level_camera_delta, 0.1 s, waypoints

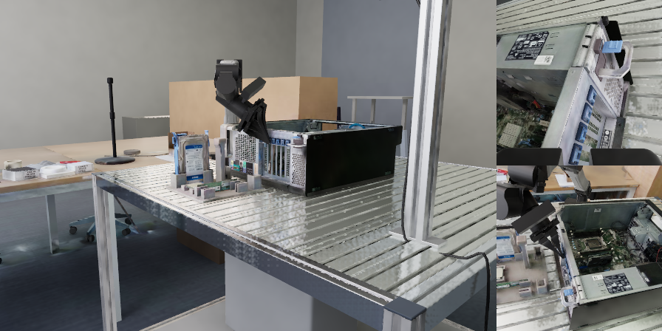R 54 142 1179, 78 58 -22, -52 40 -75, 0. Camera 283, 0 18 98, 100 0 0

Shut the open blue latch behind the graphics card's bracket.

R497493502501502501500
